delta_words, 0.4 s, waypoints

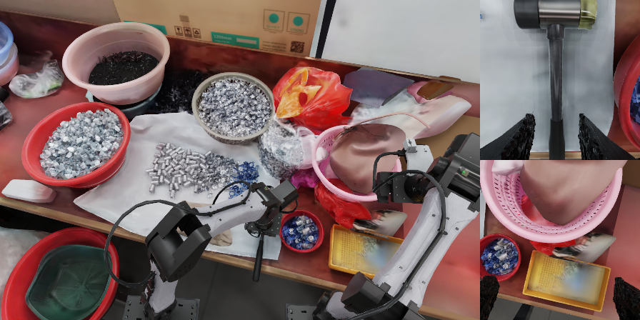R 377 624 328, 2 89 45, 100 -1 -3, 94. L 77 893 321, 7 100 5, 98 -6 -20, 38. Camera 947, 0 84 55, 100 0 0

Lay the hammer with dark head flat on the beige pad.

R right 0 open 1 L left 2 down 38 near 6 tipnear 4 tipleft 4 close 1
